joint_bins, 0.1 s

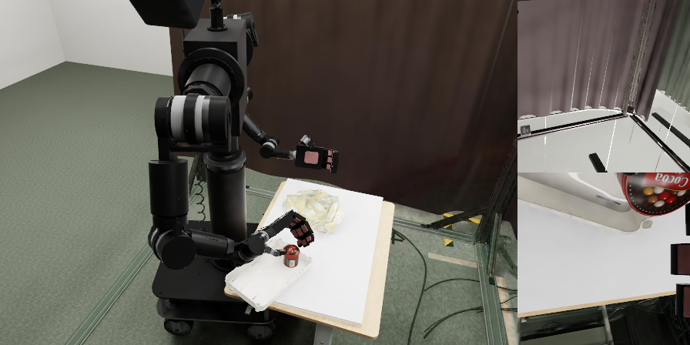R joints 91 -66 -123 -70 -38 -39 1, 337 -248 90, 7 49 -87, 95 22 20, 61, tips -28 92 157, -15 157 183, -28 175 155, -25 195 128. L joints 78 84 119 39 -18 46 67, 449 165 307, 42 -13 90, -57 73 37, 88, tips -28 -96 159, 0 -189 194, -4 -211 167, -4 -230 138. Torso joints 11. Base. Camera 284 -1394 1244, -5 82 -56, 100 7 0

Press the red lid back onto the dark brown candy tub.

128 128 128 129 128 128 127 130 128 128 127 128 128 128 128 128 128 128 128 128 128 128 128 128 128 128 128 184 128 128 128 128 128 128 128 128 128 128 128 128 128 128 128 128
